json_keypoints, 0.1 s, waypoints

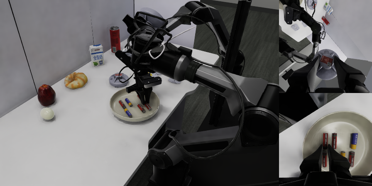R 239 26 26, -24 14 -96, 49 87 0, 13. L 184 120 382, 52 -84 -17, 69 29 66, 42. Camera -159 683 651, 43 -67 -60, -84 -54 -1
{"right": {"points": [267.2, 9.6, 141.8, 230.8, 11.8, 26.3, 246.8, 40.4, 26.5]}, "left": {"points": [122.2, 220.9, 402.9, 205.9, 129.3, 402.8, 162.6, 111.1, 361.7]}}

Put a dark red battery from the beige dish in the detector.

{"right": {"points": [267.2, 1.6, 210.9, 229.9, 20.1, 97.9, 242.3, 35.8, 98.2]}, "left": {"points": [122.9, 221.2, 403.9, 198.1, 126.0, 395.8, 170.4, 114.5, 370.0]}}
